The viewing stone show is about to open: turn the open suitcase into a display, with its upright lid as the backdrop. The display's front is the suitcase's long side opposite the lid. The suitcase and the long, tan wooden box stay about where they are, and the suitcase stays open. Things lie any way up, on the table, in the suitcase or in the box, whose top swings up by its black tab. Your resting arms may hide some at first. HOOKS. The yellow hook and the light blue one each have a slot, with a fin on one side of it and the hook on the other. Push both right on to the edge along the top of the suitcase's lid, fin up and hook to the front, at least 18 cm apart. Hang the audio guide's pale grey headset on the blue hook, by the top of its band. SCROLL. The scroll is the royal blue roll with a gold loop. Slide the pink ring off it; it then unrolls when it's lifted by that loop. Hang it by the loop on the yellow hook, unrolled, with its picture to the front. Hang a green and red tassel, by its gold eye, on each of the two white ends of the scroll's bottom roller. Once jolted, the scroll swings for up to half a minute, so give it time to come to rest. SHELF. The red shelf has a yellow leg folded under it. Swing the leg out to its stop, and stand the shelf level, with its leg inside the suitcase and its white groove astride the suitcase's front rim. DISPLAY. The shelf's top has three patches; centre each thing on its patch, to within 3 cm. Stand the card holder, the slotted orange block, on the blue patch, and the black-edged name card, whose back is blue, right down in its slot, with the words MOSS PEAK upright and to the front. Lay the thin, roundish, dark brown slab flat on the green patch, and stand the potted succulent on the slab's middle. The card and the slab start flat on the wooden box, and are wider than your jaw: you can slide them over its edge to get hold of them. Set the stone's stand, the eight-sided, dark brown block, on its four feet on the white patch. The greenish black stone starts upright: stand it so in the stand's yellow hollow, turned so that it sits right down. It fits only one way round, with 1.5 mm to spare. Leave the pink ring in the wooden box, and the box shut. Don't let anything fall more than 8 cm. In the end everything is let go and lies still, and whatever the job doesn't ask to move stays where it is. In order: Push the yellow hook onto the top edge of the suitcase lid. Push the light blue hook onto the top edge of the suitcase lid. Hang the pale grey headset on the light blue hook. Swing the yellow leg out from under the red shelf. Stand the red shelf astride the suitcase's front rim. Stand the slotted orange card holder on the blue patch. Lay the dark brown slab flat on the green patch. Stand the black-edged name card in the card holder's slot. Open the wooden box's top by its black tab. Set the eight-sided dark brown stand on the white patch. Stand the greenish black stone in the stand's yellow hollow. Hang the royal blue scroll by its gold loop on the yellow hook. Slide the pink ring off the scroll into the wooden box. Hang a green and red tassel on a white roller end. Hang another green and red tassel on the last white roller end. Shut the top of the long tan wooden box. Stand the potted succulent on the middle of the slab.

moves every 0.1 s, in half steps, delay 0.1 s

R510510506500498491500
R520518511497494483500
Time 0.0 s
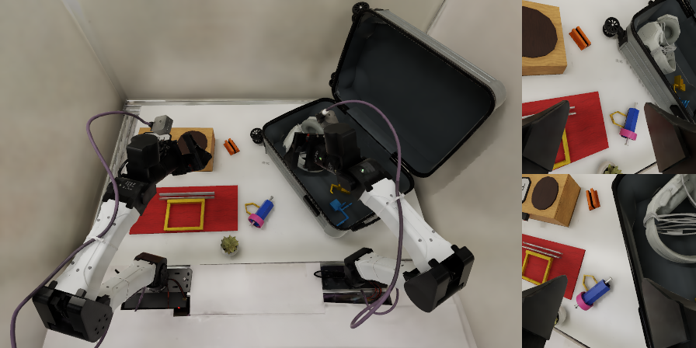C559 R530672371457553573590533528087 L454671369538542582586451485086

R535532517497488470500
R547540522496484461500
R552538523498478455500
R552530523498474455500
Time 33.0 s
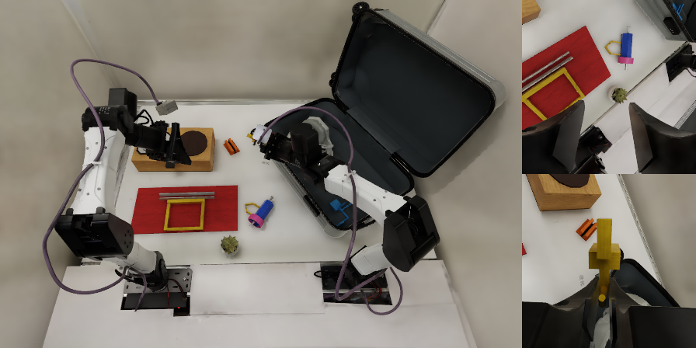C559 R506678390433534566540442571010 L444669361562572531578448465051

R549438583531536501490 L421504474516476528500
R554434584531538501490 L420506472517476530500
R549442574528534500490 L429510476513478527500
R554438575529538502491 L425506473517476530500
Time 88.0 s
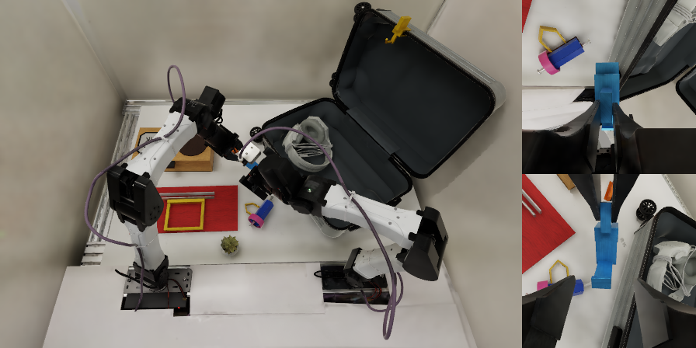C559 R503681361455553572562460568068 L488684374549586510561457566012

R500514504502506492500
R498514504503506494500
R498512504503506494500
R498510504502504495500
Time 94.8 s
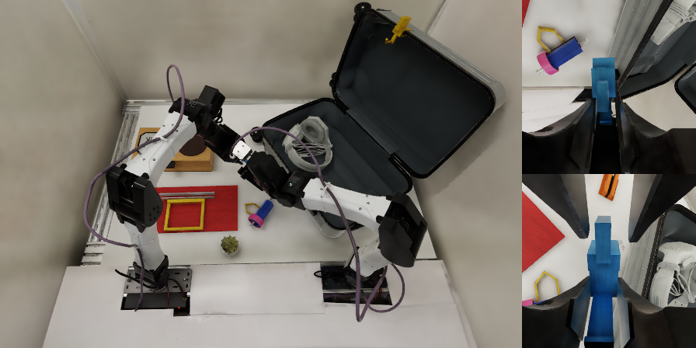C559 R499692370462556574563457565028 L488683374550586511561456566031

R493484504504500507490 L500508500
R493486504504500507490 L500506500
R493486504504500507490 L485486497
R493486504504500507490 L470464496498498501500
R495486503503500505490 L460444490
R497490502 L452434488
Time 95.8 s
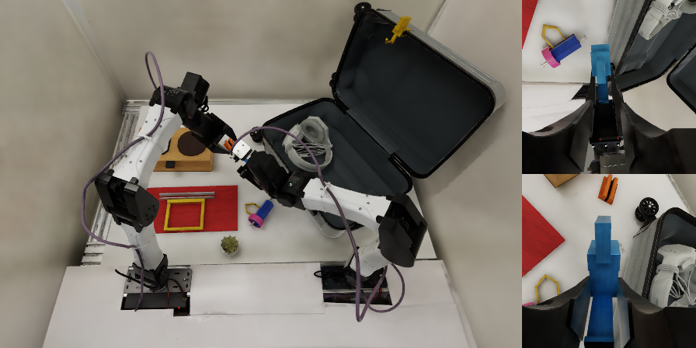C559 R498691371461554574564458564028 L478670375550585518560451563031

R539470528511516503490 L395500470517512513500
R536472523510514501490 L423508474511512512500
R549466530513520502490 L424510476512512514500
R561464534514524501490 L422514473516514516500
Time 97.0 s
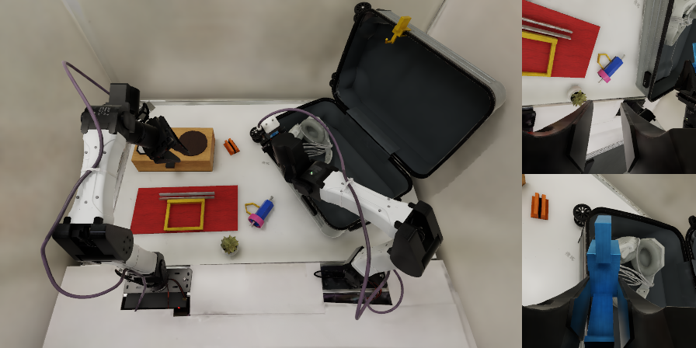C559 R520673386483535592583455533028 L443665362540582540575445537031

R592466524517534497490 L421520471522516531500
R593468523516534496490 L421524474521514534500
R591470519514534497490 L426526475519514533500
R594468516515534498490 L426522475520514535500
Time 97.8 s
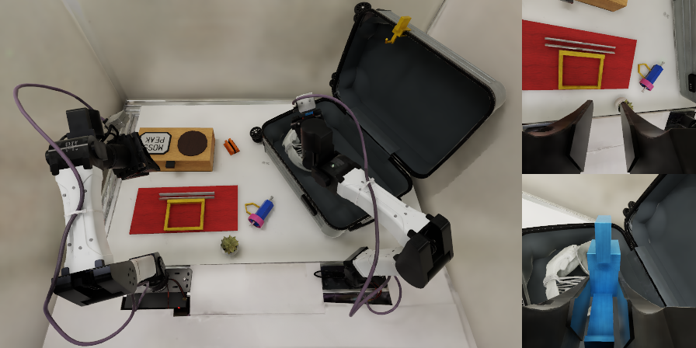C559 R544658394511517598590457498028 L425665351524579557590461517031

R588472501513532499490 L434522480512510537500
R590472497513534499490 L430524478511508540500
R589472495513534499490 L432522477509508541500
R584476494512532500490 L435522479507506540500
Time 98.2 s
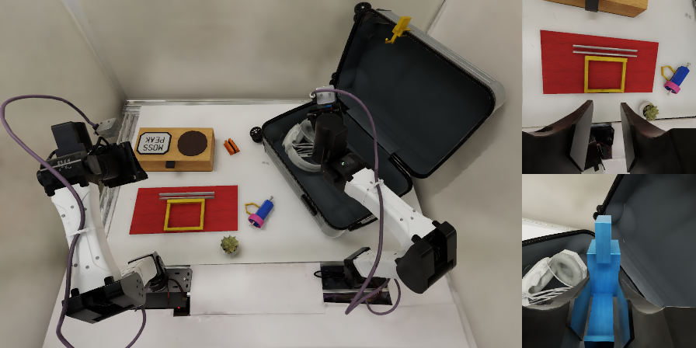C559 R557651395525508596590460480028 L417666346513577563596475511031

R585474491512532500490 L435520479507506540500
R587470487514534501490 L434520477505506541500
R582472486513532502490 L435522479502504540500
R582470483514532501490 L452518488501504530500
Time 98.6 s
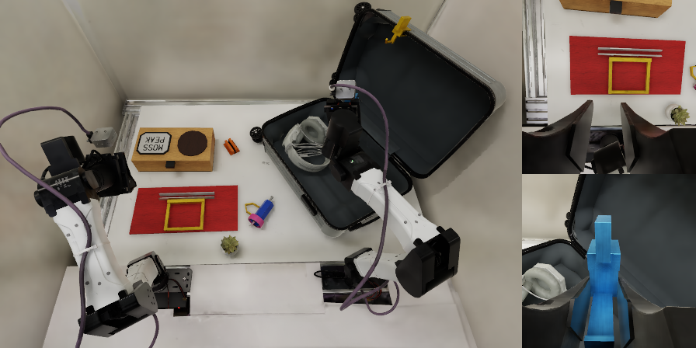C559 R569644394540501592586466463028 L410667341501574568599492508031

R582468479514532501490 L465518499497504520500
R576470480513530502490 L473518506494502510500
R578468476515530503490 L475520509492500507500
R578466475515530503490 L478520510493498504500
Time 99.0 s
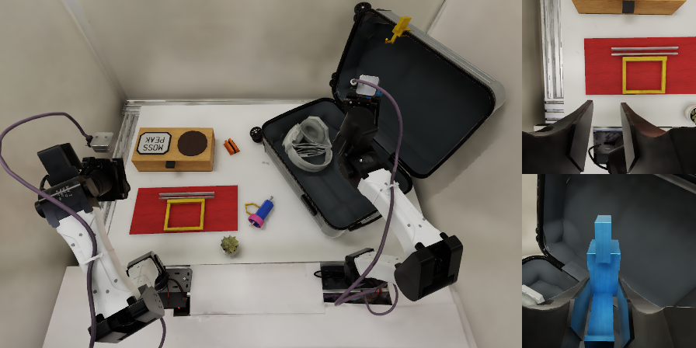C559 R581638391553494584580472447028 L408666340498572569600499505031

R573468475515528503490 L480520509492496502500
R573464470515528503490 L483516507494496501500
R574462468515528503490 L487510505
R568464471515526503490 L492506502
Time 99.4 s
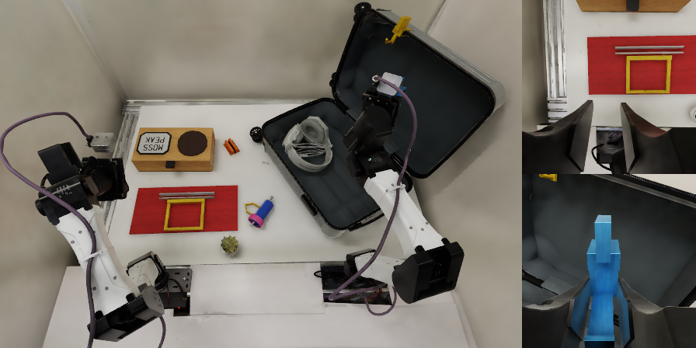C559 R593633388566488574572481433028 L406668341496574567600500506031

R570460465517526502490
R565458465517526502490
R561458466517524502490 L503496498
R541468475512518500490 L503496498
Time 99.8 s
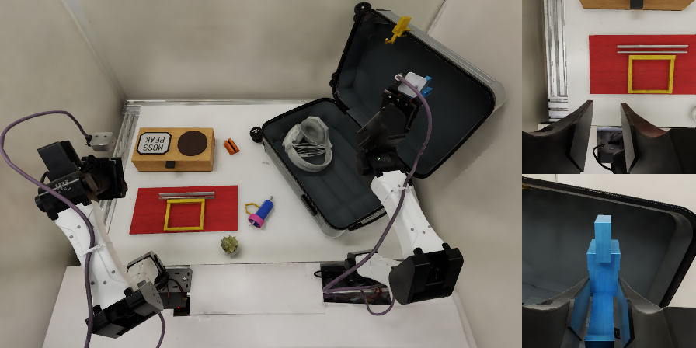C559 R604627382576482563562490422028 L405669341496575566600500506031

R534474479509514500490 L503496498
R529480482506512499490 L503496498
R530482483504512500490
R526482485504510500490
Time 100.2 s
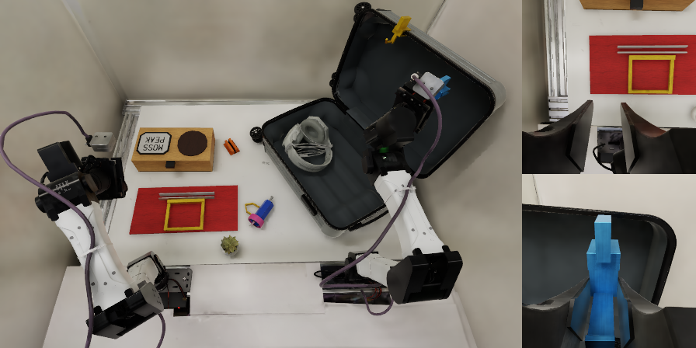C559 R609623379581479555556496417028 L405669341496575566600500506031

R521484488502508499490
R517488490499506498490
R517492493499506498490
R515494494
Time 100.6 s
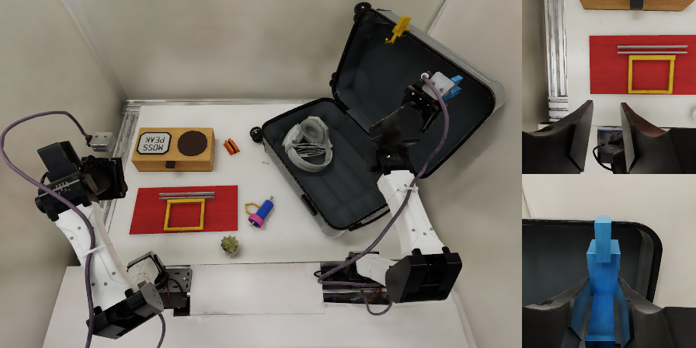C559 R612621377583477551552500415028 L405669341496575566600500506031

R515494494499506498490
R511494496
R506496499
R504500502495500498490
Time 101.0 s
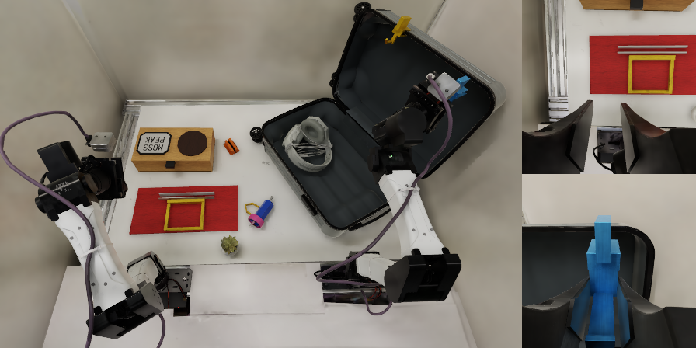C559 R614620376584476548550503414028 L405669341496575566600500506031

R502502503492500498490
R500504504492500498490
R500504504492500498490
R501506506492500498490
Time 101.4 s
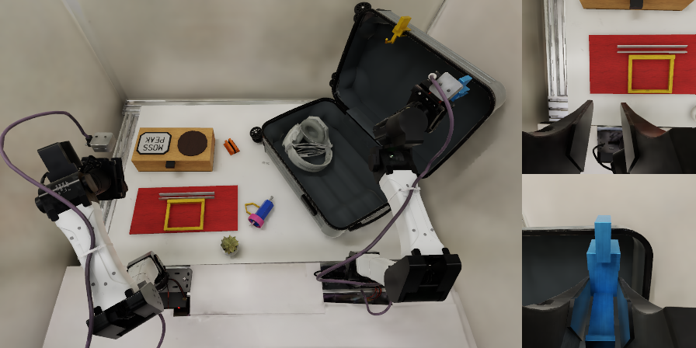C559 R614619375584476548550503413028 L405669341496575566600500506031

R501508506492500498490
R501508506492500498490
R499508507493498499490
R498506508
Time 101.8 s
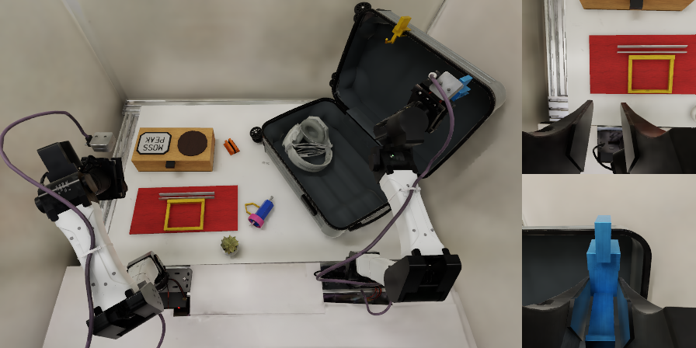C559 R615619375585477548549501413028 L405669341496575566600500506031

R498504505
R498502505
R498502505
R498500504
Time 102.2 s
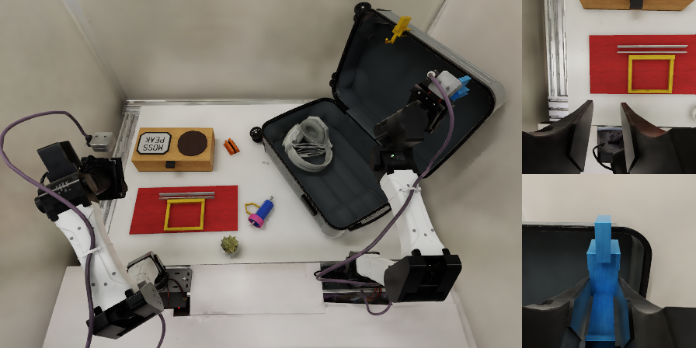C559 R615620376584478549550498413028 L405669341496575566600500506031

R498500504
hold
hold
R507506505
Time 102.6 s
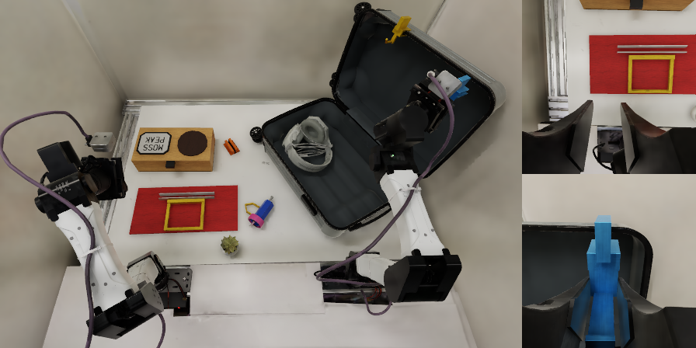C559 R614620376584478549550499413028 L405669341496575566600500506031

R516510507501502502490
R528518514499502503490
R531524519498502504490
R524522518
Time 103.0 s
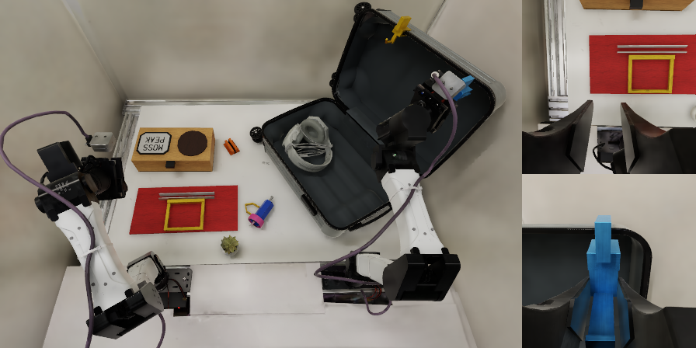C559 R618621377585478547549500413028 L405669341496575566600500506031

R520518519498498504490
R515512514
R517508513
R513506511
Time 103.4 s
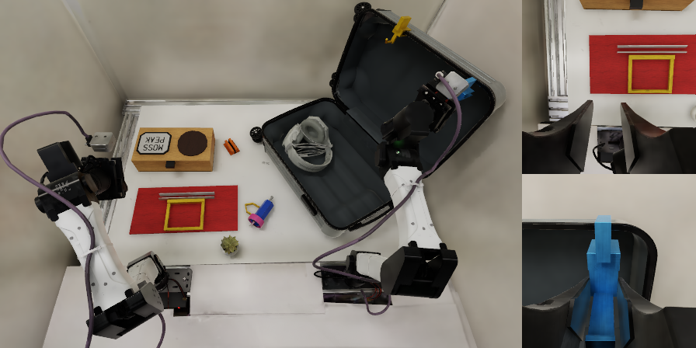C559 R621624379585480548549499413028 L405669341496575566600500506031

R510502510
R512500509501500502490
R517498509
R514500508
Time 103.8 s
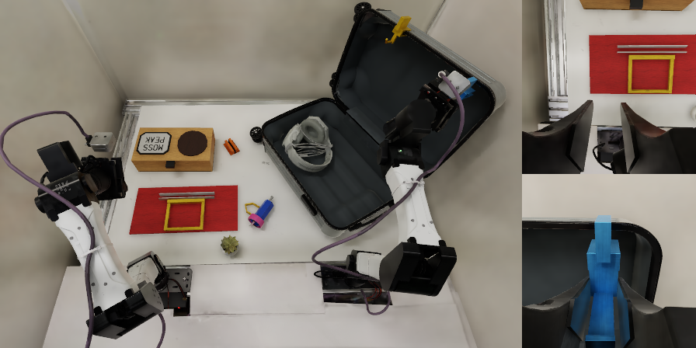C559 R623624380585480549549499413028 L405669341496575566600500506031

R509500504
hold
hold
hold
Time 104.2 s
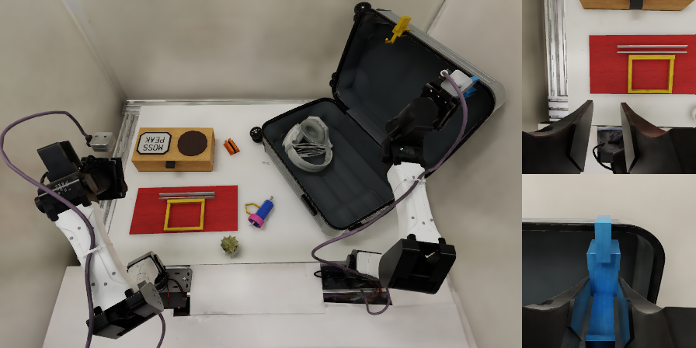C559 R624625381585481549550499413028 L405669341496575566600500506031

R501496497
R501498497
R501498497
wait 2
R502496499
R502490499
R502484499
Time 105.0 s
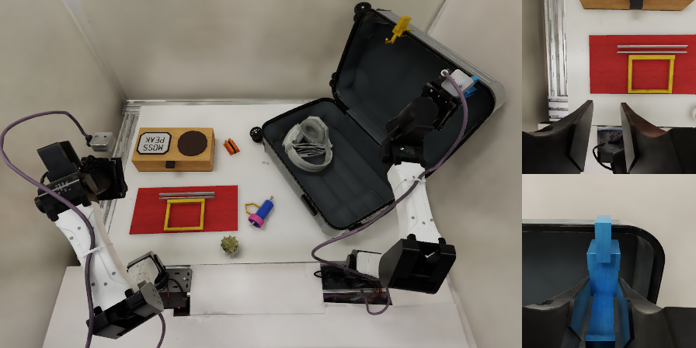C559 R624624381585480549550500413028 L405669341496575566600500506031

R503482498
R503488498
R503482498
R502476496
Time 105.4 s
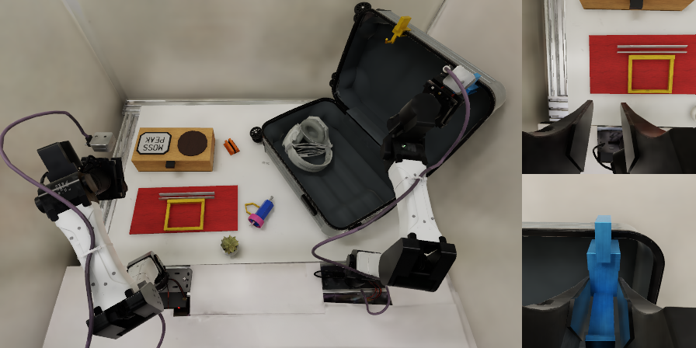C559 R625623382585482549549498413028 L405669341496575566600500506031

R502474496
R500500500500500500490
R500500500500500500490
hold
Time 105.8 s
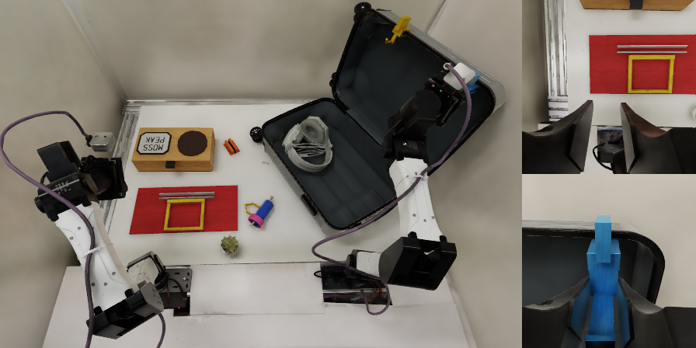C559 R625623382586483549549497413028 L405669341496575566600500506031

hold
R491498496
R483498494
R475496489
R471496484
R470494480
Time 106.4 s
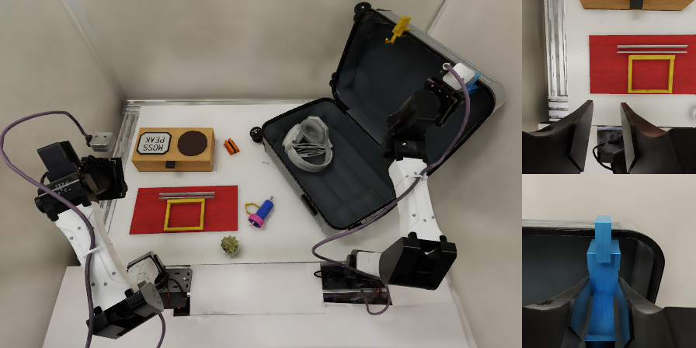C559 R623623382586484549549497413028 L405669341496575566600500506031

R478494478
R482494476
R480498477
R478502481
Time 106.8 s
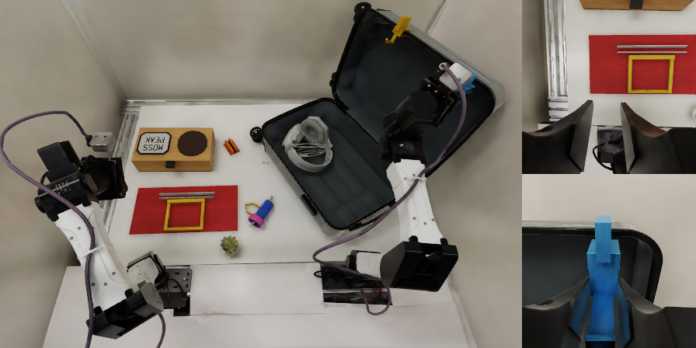C559 R621621380586483548548498413028 L405669341496575566600500506031

R476504482
R483508482
R487510485
R491512489
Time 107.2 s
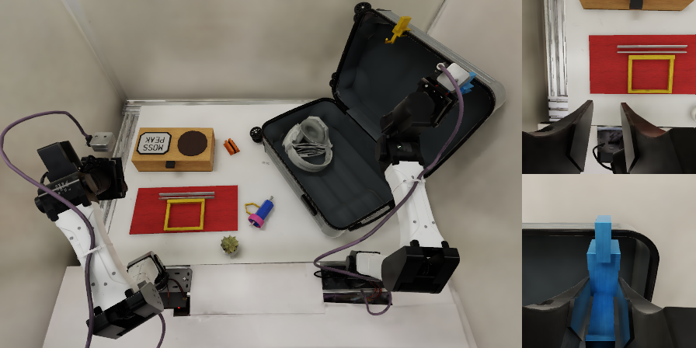C559 R619620379586482548548499412028 L405669341496575566600500506031

R492514491
R492514493
R492514493
R492510493
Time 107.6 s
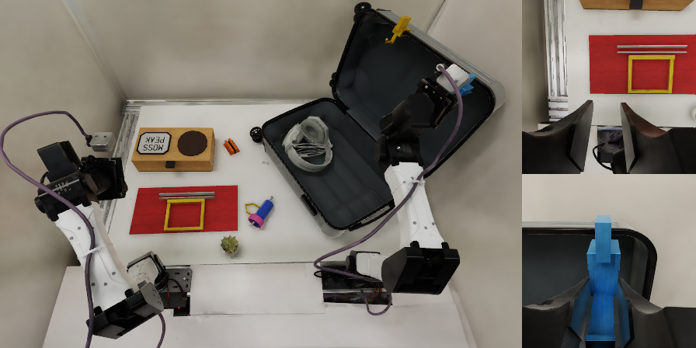C559 R618621378586483548548498412028 L405669341496575566600500506031

R495504496
hold
hold
hold
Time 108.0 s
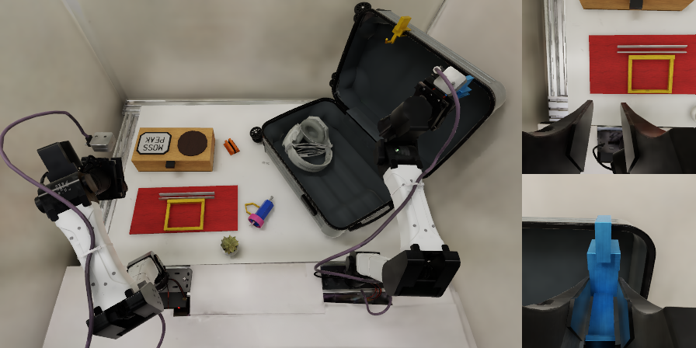C559 R618621378586482548548497412028 L405669341496575566600500506031

hold
R508506502
R517510502503500501490
R515510503
R519508505504498500490
R520502507508498498490
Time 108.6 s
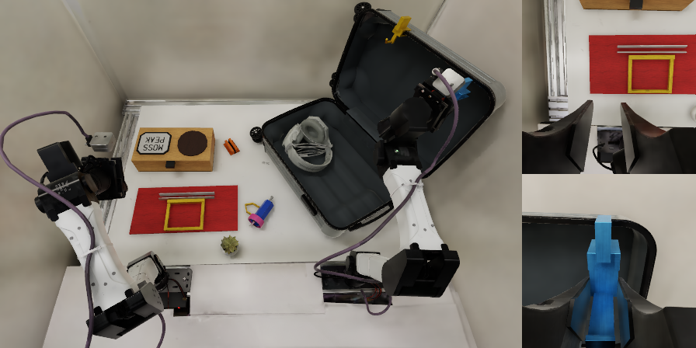C559 R619624378586483548548496412028 L405669341496575566600500506031

R521500509509496500490
R517500509509496500490
R516498512507496501490
R518500515506496499490
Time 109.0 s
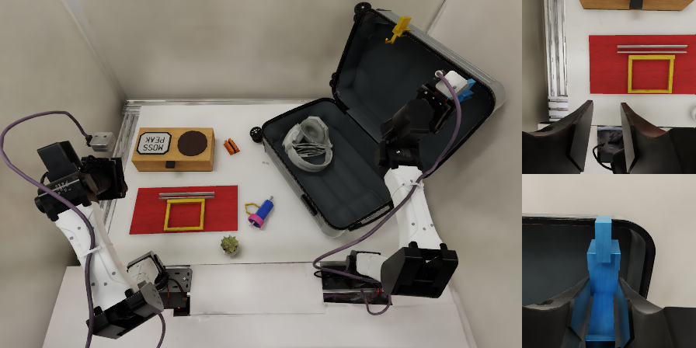C559 R621624378586482547548497412028 L405669341496575566600500506031

R518500515
R516502516
R510504517
R507506517
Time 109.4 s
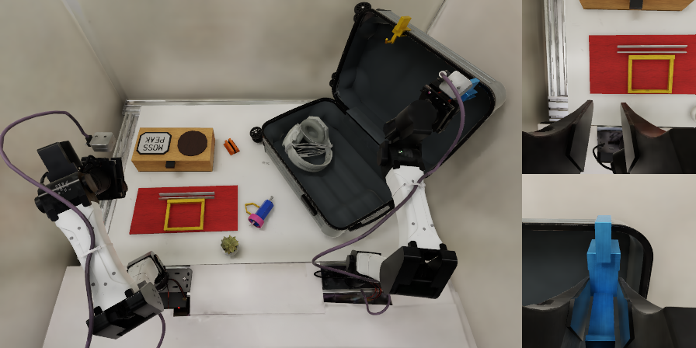C559 R622623378586480547548498412028 L405669341496575566600500506031

R507508517
R507508517
R507508517
R506508515
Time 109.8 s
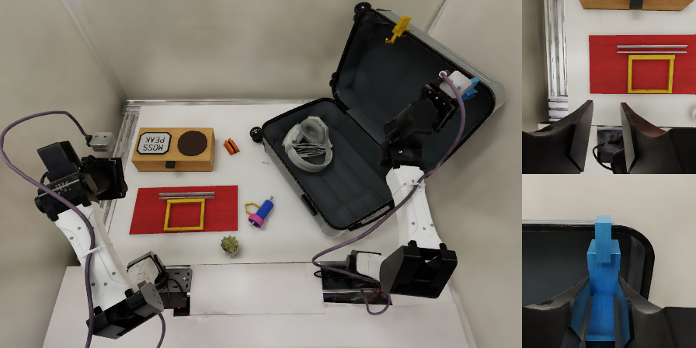C559 R623624379586480548548499412028 L405669341496575566600500506031

R503504510
hold
hold
R501496497
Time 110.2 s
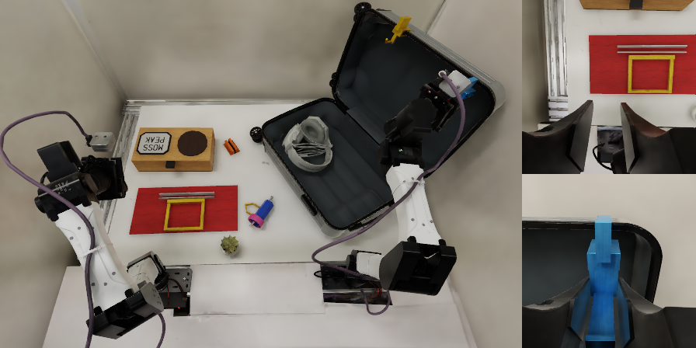C559 R623624380585481549549499413028 L405669341496575566600500506031

R501498497
R501498497
R501498497
R501498497
R501498497
R501498497
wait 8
R501494497
R501488497
R502484499
R502478499
R500476500
R500472500
R502476503
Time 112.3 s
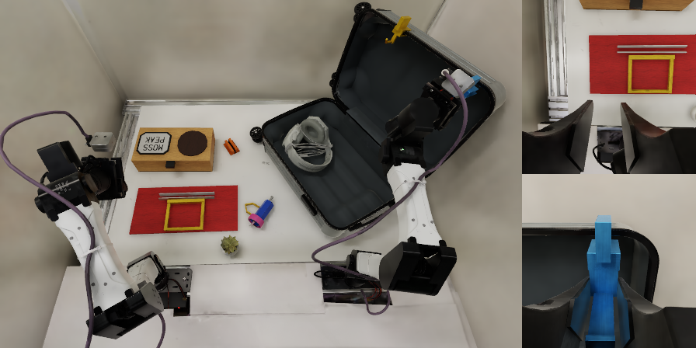C559 R624622379585479548549501413028 L405669341496575566600500506031

R500482504
R501484506
R501488511494500501490
R501488511494500501490
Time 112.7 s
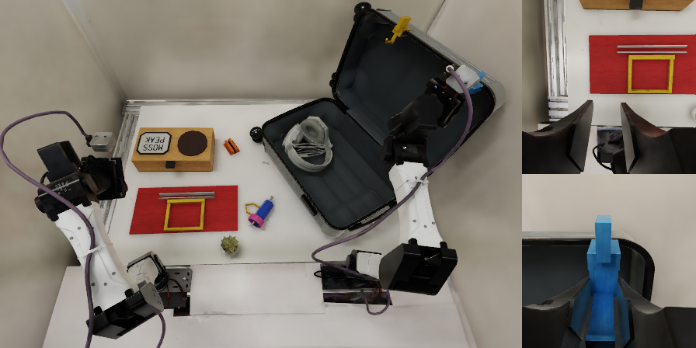C559 R624619379586479548549500413028 L405669341496575566600500506031

R500482509
R501476506
R502474503
R501468502
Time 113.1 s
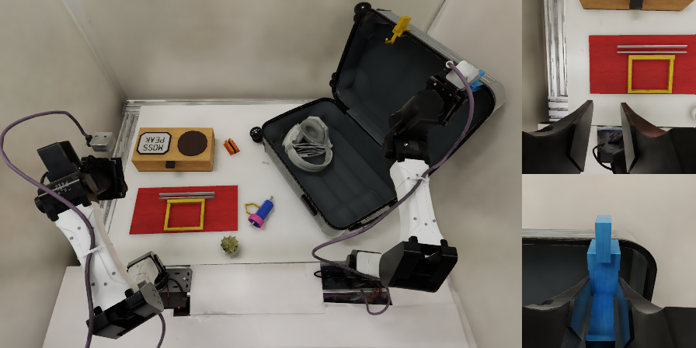C559 R624619380586482548548497413028 L405669341496575566600500506031

R501462502
R500500500500500500490
R500500500500500500490
hold
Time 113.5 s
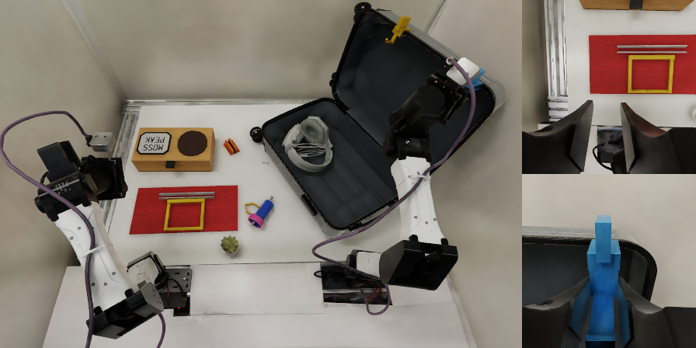C559 R624619381586483548548495412028 L405669341496575566600500506031

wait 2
R503498501
R506496503
R513496507
R518494511
R521494516
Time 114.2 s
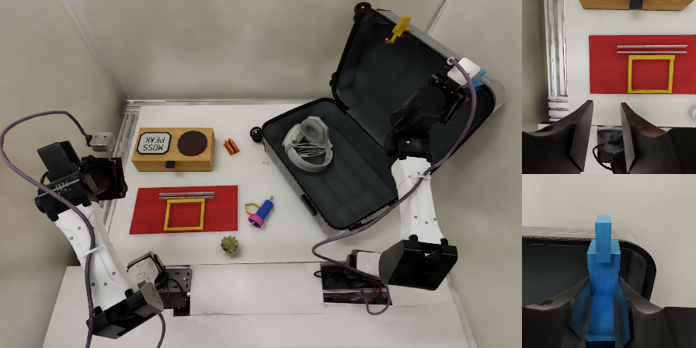C559 R626620380587483547547495412028 L405669341496575566600500506031

R519492521
R518490524
R519490526
R518490524
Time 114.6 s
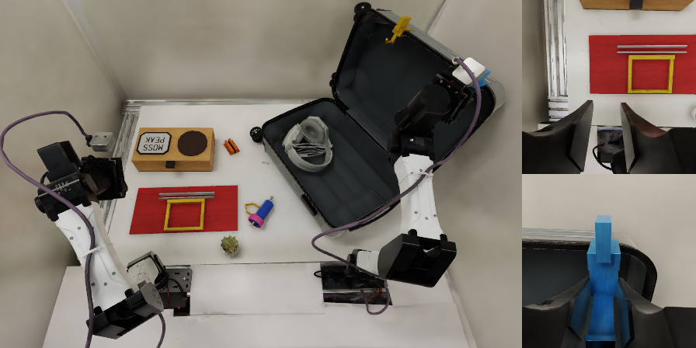C559 R629621382587484547547494412028 L405669341496575566600500506031

R516488521
R514488520
R513488518
R513488518
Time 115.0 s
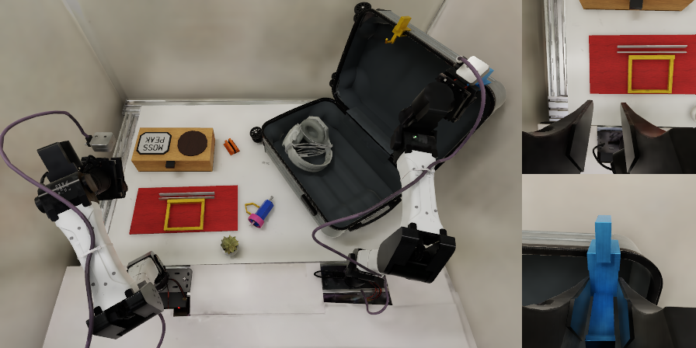C559 R632621384587484547547495412028 L405669341496575566600500506031

R516488521
R515488519
R515488519
R514488517
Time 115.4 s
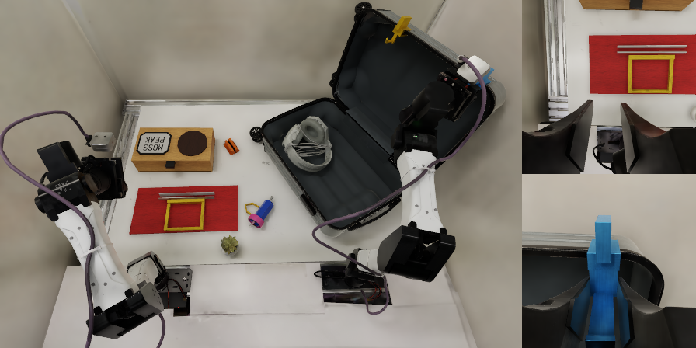C559 R632621384587484547547495412028 L405669341496575566600500506031

R513490515
R513490515
R513490515
R513490515
R513490515
R513490515
R504488511
R496488509
R483486503
R472484495
R463484487
R456482479
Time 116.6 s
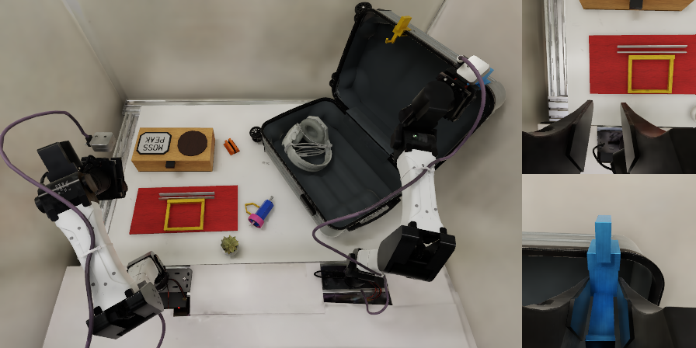C559 R631621385586484548548495412028 L405669341496575566600500506031

R455480470
R461482467
R467486470
R477488479
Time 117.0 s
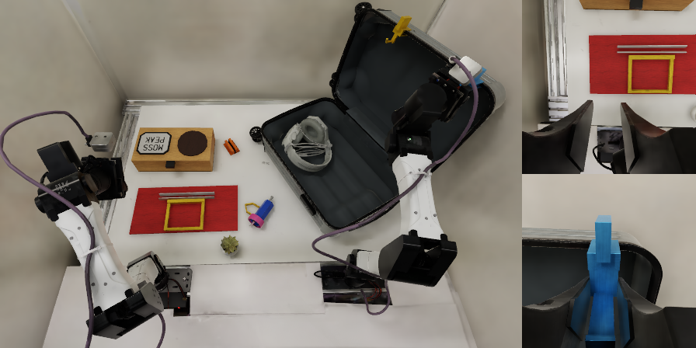C559 R625620382586484549549496413028 L405669341496575566600500506031

R480490481
R480490481
R476490482
R475490480
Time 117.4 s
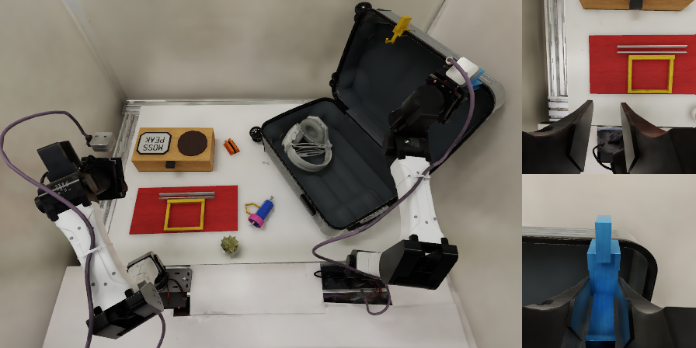C559 R623619380586483548548496412028 L405669341496575566600500506031

R477492483
R483498487
R489502493
R491506496
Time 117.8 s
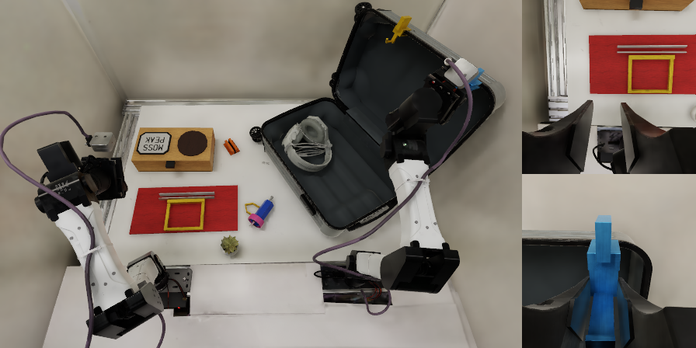C559 R621617378586482547548498412028 L405669341496575566600500506031

R492508498
R493508499
R491508500
R493506499
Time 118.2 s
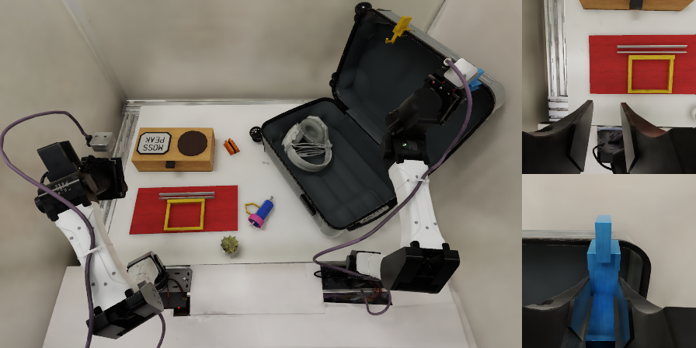C559 R621617378586482547548497412028 L405669341496575566600500506031

R495504498
hold
hold
hold
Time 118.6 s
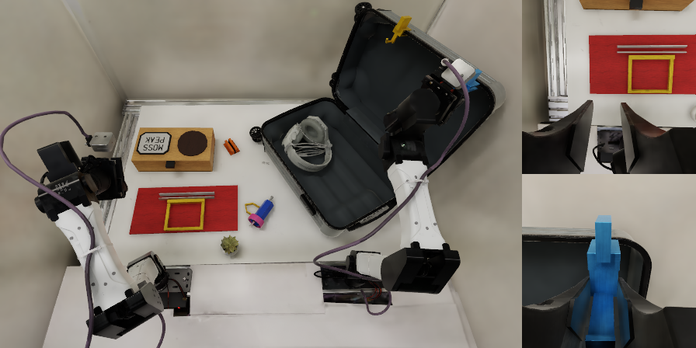C559 R620617378586482547548497412028 L405669341496575566600500506031

hold
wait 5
R503510501
R504516500502498499490
R505526502504498500490
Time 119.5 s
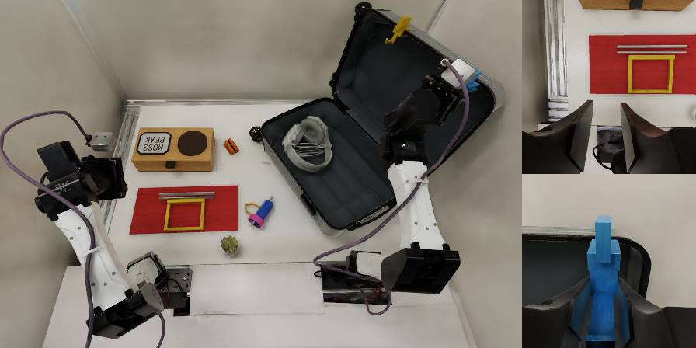C559 R620619378586483548548495412028 L405669341496575566600500506031

R505522502508498498490
R506508503514496497490
R508498502517496497490
R511490503519496496490
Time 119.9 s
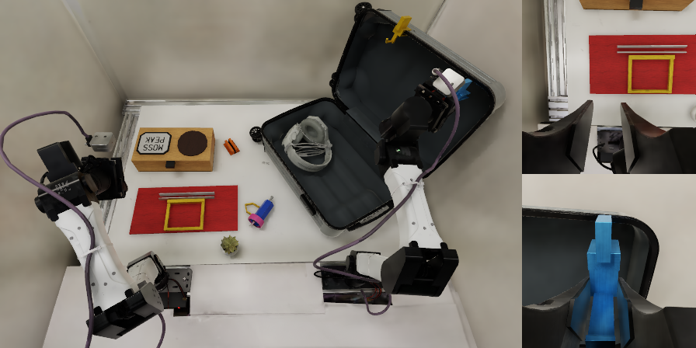C559 R620626379586484549549493413028 L405669341496575566600500506031

R513484499517498497490
R517482502517498497490
R518482504515498498490
R519484505513498499490
